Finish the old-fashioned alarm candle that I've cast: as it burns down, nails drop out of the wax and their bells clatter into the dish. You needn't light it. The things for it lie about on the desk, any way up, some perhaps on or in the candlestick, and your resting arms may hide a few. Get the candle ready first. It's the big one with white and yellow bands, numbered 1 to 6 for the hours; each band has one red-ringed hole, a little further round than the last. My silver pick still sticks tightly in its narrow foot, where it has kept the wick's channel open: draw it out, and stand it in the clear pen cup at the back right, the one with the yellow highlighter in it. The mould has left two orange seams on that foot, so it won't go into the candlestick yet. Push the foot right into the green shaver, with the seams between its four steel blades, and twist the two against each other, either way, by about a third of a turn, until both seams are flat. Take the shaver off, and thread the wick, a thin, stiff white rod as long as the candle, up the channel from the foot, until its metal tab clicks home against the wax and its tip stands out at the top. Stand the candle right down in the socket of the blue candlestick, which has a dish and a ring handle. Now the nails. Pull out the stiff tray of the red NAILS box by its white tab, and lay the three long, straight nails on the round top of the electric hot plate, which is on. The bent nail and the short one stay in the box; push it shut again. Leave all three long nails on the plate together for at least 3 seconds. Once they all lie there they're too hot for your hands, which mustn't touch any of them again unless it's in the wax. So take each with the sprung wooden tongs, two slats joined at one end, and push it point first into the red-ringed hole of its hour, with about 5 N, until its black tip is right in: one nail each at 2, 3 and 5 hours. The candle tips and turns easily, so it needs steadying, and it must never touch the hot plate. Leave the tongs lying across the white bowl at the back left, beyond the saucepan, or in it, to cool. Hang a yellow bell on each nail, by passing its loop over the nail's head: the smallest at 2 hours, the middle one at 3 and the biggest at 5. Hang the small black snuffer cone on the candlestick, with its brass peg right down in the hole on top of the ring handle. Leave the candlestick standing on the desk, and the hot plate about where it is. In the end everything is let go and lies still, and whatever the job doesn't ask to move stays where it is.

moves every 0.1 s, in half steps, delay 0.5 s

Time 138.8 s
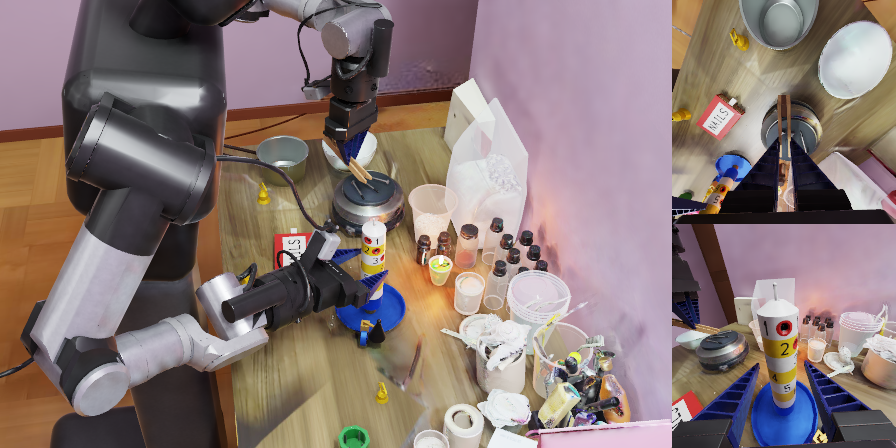C542 R518744499575514565565501424065e420704412 L507743568489599506568503573016e460668605

L505508506506504504500
R504500503 L506510504506504504500
R504500503 L504510504506504504500e521486492
R503500501499500498460 L504506503e514484497
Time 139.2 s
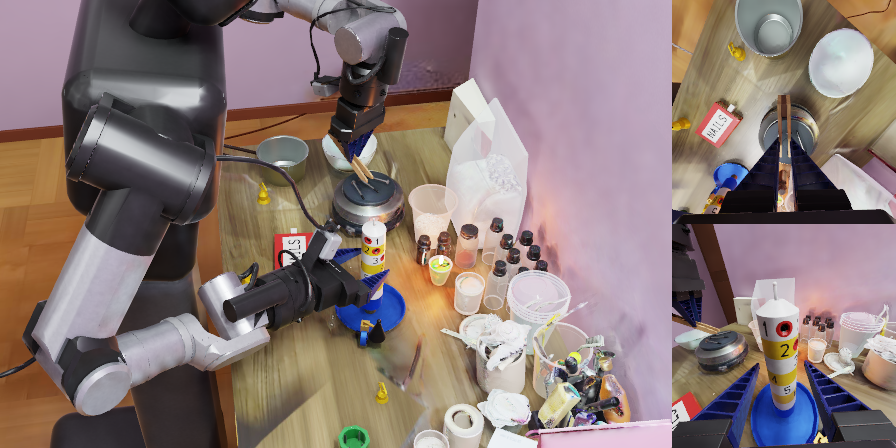C542 R519744500575514565565501424065e420704412 L509744569486598512571501571016e466667602

R501502502499500498460 L504500503
R501500502500500500460
R500500500500500500461
R500500500500500500461
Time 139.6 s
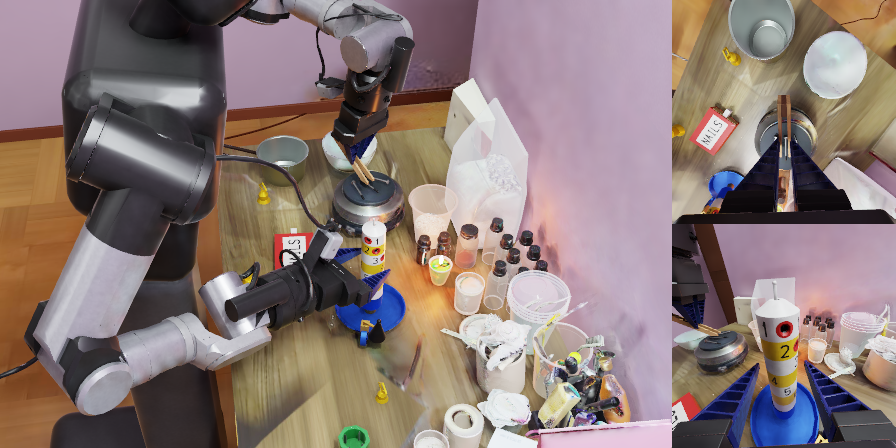C542 R519744500575514565565501424065e420704413 L509746570483597517573501569016e469666600

R500500500500500500461
hold
hold
hold
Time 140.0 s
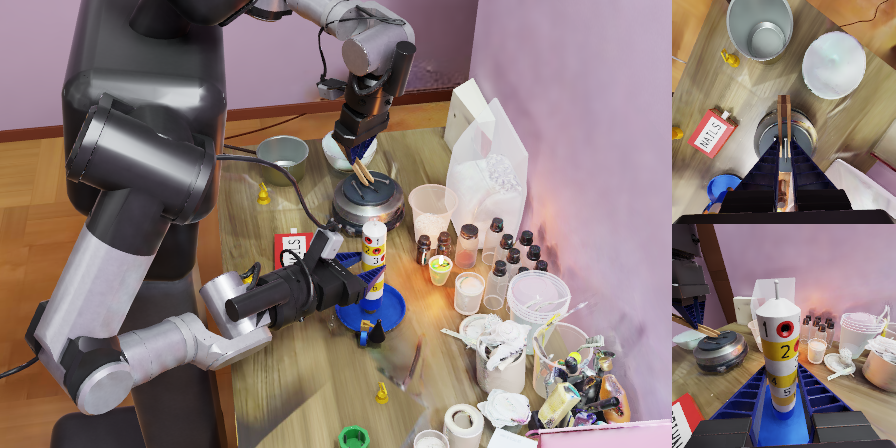C542 R519744500575514565565500424040e421704413 L509746570483597518573500569016e470665600

hold
L502506499497498499500
L501512497496498497500
L499512498
L498510501
L500512500e501490502
L497512499e501490502
L499502503
